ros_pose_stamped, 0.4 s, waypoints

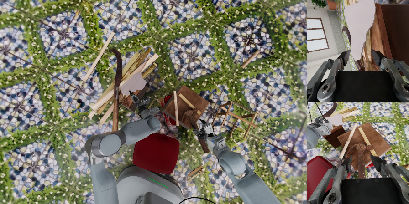R 563 13 475, 36 46 -81, 78 -62 0, 57. L 556 469 315, 42 78 -46, -26 -38 -89, 63. Camera 509 282 1317, 6 2 -100, 44 -90 1
right_pose: {position: {x: 0.5631, y: 0.0126, z: 0.4748}, orientation: {x: -0.856, y: -0.413, z: -0.278, w: 0.136}}
right_gripper: {position: 0.0568}
left_pose: {position: {x: 0.5559, y: 0.4686, z: 0.3154}, orientation: {x: -0.824, y: 0.229, z: -0.115, w: 0.505}}
left_gripper: {position: 0.0633}

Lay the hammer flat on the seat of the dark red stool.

right_pose: {position: {x: 0.5625, y: 0.0125, z: 0.4732}, orientation: {x: -0.857, y: -0.413, z: -0.277, w: 0.136}}
right_gripper: {position: 0.0557}
left_pose: {position: {x: 0.5466, y: 0.4448, z: 0.3342}, orientation: {x: -0.824, y: 0.232, z: -0.119, w: 0.503}}
left_gripper: {position: 0.0637}
